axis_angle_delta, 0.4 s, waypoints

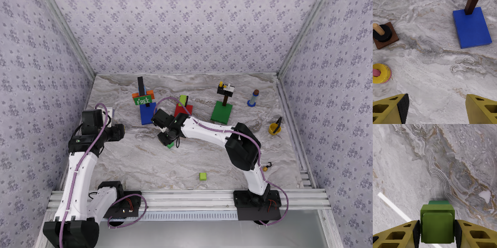R 268 93 84, 27 26 -92, 68 -73 -1, 30. L 250 312 199, 64 1 -77, 2 -100 0, 53. Camera -169 -1 957, 50 0 -86, 0 -100 -1

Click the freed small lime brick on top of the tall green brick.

right position: -0.3 -0.5 -0.9; rotation: -0.83 0.55 0.00 1.5; gripper: 2.0
left rotation: -0.09 0.98 0.17 0.1; gripper: 5.4
